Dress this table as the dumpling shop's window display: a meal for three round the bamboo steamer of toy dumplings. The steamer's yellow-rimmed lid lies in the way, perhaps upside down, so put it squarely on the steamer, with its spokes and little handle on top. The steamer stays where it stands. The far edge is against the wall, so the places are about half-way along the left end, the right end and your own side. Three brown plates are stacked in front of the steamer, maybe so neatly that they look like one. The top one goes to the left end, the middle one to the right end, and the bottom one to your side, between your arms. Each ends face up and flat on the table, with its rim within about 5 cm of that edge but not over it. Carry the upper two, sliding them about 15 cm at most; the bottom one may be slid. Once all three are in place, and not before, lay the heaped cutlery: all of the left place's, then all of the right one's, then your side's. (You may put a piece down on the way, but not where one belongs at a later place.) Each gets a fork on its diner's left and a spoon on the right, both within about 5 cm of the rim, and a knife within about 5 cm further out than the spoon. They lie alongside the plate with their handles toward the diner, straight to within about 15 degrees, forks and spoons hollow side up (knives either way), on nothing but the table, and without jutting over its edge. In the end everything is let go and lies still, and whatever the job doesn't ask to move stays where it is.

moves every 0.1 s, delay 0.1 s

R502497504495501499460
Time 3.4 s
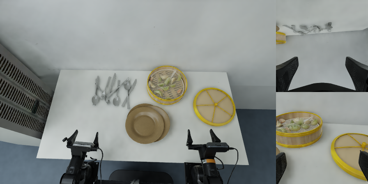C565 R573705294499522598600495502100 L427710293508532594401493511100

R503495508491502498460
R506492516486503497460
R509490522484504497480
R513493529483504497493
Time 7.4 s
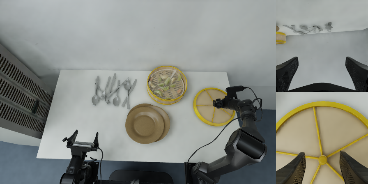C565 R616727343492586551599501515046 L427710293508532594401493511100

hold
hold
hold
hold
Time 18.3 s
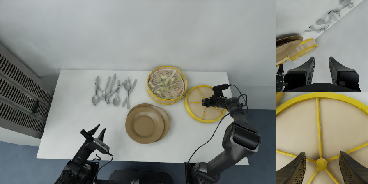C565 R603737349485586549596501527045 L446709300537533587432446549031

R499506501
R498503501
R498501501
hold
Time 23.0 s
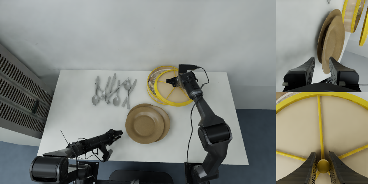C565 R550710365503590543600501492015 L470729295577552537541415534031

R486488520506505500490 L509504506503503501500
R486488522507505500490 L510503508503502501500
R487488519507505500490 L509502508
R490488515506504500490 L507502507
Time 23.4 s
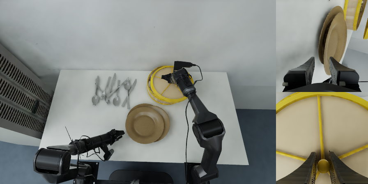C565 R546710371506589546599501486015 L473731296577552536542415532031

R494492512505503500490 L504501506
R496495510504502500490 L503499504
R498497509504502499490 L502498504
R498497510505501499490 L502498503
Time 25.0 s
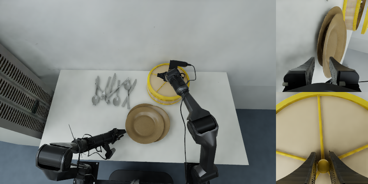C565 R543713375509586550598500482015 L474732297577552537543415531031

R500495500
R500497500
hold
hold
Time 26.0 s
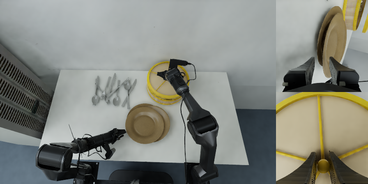C565 R542712377507585553599502483015 L474732297577552536543415531031

R503518505
R502517503
R502517503
R503519502
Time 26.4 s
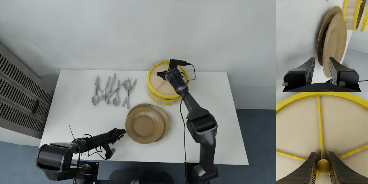C565 R542714378507585552598502483015 L474732297577552536543415531031

R503522502
R503523502
R503521502
R503517502
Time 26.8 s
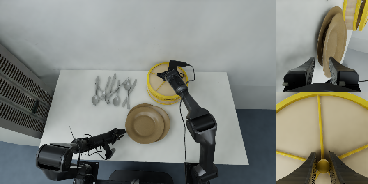C565 R542717378507585552598503483015 L474732297577552536543415531031

R504514502
R504513502
R504513502
R504513502
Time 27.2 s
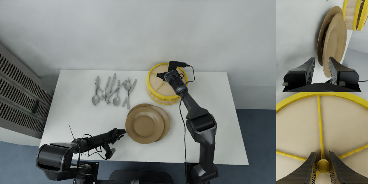C565 R542718378507585552598503483015 L474732297577552536543415531031

R504511502
R503507502
R502503502
R502502501
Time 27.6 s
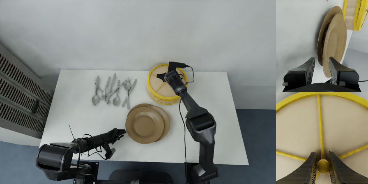C565 R542720378507586551598502483015 L474732297577552536543415531031

R502502501
R502502501
R502502501
R502502501500501501519
R502501501500501501519
R502501501500500500515
R498502494
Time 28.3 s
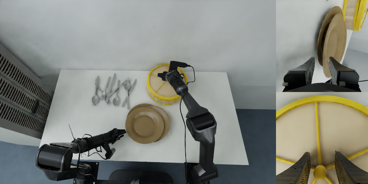C565 R544720380507584553598503482033 L474732297577552536543415531031

R495502493
R495502493
R497502494
R498501495
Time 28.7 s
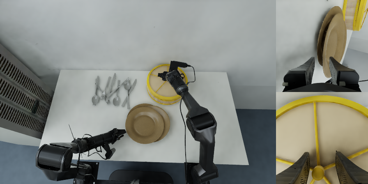C565 R544720380507585552598503482034 L474732297577552536543415531031

R499501497
R499488495
R499476492
R500467488
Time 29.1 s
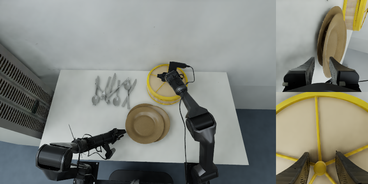C565 R543720378508586551598501482034 L474732297577552536543415531031

R499459487501500503500
R503471478498498507500
R506485468494496511500
R508496472494496510500
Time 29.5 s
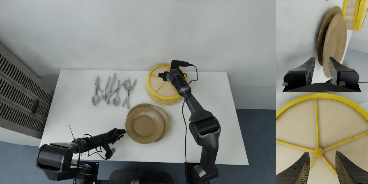C565 R544710370503588548599505484034 L474732297577552536543415531031

R509502471494497513500
R507503468495497515500
R505502471496498514500
R504501470497498516500
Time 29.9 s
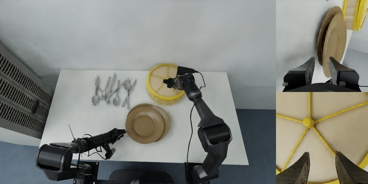C565 R546713358489592539597518486034 L474732297577552536543415531031

R504500468498499518500
R504499474499499516500
R504499473499500516500
R505501470499499517500
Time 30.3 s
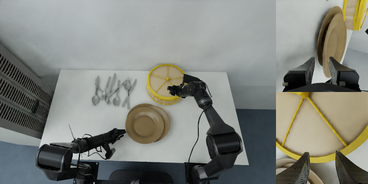C565 R548715347473590534593533486034 L474732297577552536543415531031

R505500476499500514500
R506502475499499515500 L503502501
R508504471497498516500 L505503501
R507504475498497513500 L505503502
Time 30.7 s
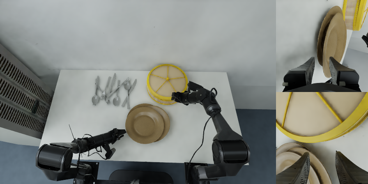C565 R550717337458586531587547486034 L474732297577552536543415530031

R506506472497497513500 L505504503
R507509469496496514500 L506505503
R507509470496496514500 L505505503
R505509468497497515500 L506505503
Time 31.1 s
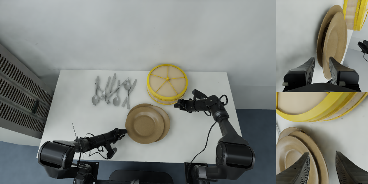C565 R552722327445580524580559486034 L476733298577552536543415531031

R504510466497498516500 L506504503
R503510465497498515500 L507504503
R499509466498499516500 L507503503
R496508468499500515500 L508503503
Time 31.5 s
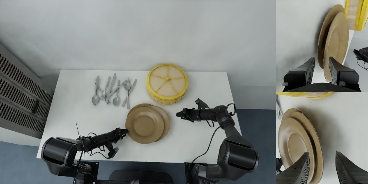C565 R554726315433571519570570485034 L477734298577553536544416531031

R494507472499501514500 L507503503501500498500
R495506479499501512500 L506502503
R492506488499501509500 L505502503
R490506494500501507500 L505502503
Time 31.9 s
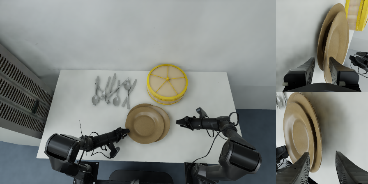C565 R552729307425563519561577484034 L479735299577552536543415531031

R489506497500501505500 L505502503
R490506498500502504500 L505501502
R491507499499502503500 L504501502
R492507499499502503500 L504501502
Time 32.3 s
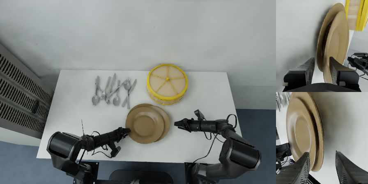C565 R548730305422560519558580484034 L480736300577552536543415531031

R492507500499501503500 L503502501
R492507500 L504502501
R495505500 L503501501
R497503500 L502500501
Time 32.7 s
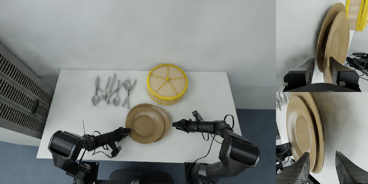C565 R546732305421559519556581484034 L481737300577552536543415531031

R499502500
R500502501
R500502501
R499502501
hold
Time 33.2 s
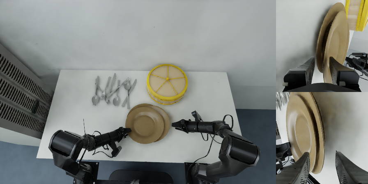C565 R546732305421558519556581483034 L481736300577552537543415530031

hold
hold
hold
hold
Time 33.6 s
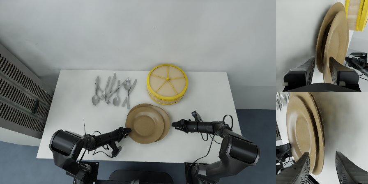C565 R546732305421558520556581483034 L481736300578551537542415530031

L500500500500500500470
L500500500500500500470
L500500500500500500484
L498505498498500502493
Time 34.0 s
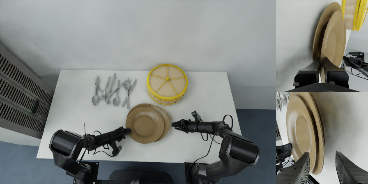C565 R546732305421558520556581483034 L482735301579548537540413528007

L496507497497500503494
L496507498497500503494
L497505498498500502494
L498505498
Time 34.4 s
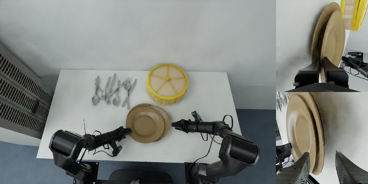C565 R546732305421558520556581483034 L482735301579548537539413529007

L498505498
L497505498
L497504498
L498504498
L498504498
L498504498
L500495498
L501486498
L501479499
